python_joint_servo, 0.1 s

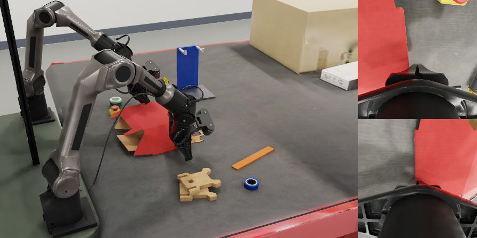R joints 10 118 -66 50 41 -29, 379 -125 17, 9 54 -83, -6 84 54, 0. L joints -36 110 -67 31 46 -57, 362 142 54, 40 20 -89, -6 98 19, 0. Camera -63 -1136 692, 35 81 -47, 92 -40 0
right.servo_j([0.170, 2.056, -1.154, 0.872, 0.723, -0.507])
right.gripper.move(0.000)
left.servo_j([-0.622, 1.919, -1.172, 0.541, 0.796, -1.003])
left.gripper.move(0.000)

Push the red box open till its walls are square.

right.servo_j([0.174, 2.064, -1.154, 0.862, 0.725, -0.499])
left.servo_j([-0.669, 1.911, -1.270, 0.482, 0.867, -0.981])
